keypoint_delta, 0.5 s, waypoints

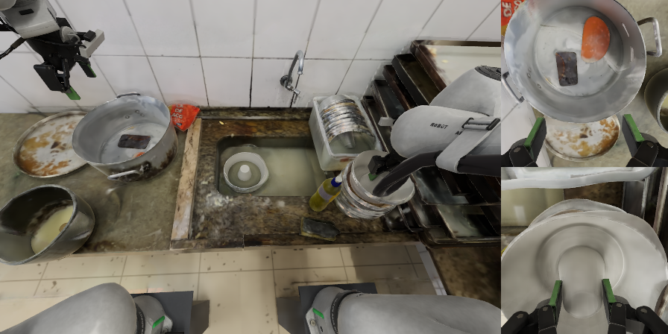R 423 533 300, 1 100 -1, 100 -1 4, 50. L -440 393 479, -1 100 0, -5 0 -100, 90. Camera 864, 4 86 52, 100 -5 0

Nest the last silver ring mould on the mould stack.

R500524499529501502468501500 L500500500500500496500500505
